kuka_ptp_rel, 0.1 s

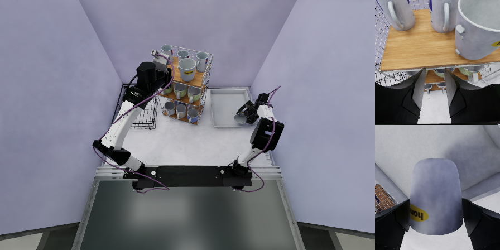R joints -23 101 72 -36 -14 29, 378 -406 98, 48 6 -87, -65 -65 -40, 83. L joints -29 87 109 -33 -5 1, 395 93 455, 89 -40 -22, -42 -91 -6, 31. Camera -181 -1 956, 50 0 -87, -1 -100 -1

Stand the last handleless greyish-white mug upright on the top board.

R: PTP_REL {A1 1.22, A2 -0.16, A3 0.78, A4 -1.99, A5 -0.62, A6 1.57}
R: GRIP(42.0)
L: PTP_REL {A1 -0.66, A2 -2.06, A3 -3.73, A4 1.97, A5 0.95, A6 0.64}
L: GRIP(73.5)
